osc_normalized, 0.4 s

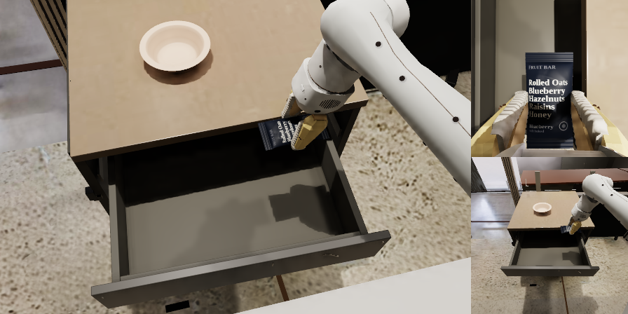R 573 -145 48, 7 28 -96, 100 -1 7, 56. Camera 153 60 688, 51 -12 -85, -22 -98 0

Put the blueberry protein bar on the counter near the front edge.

[0.146, -0.027, -0.008, 0.004, 0.001, 0.004, 0.81]
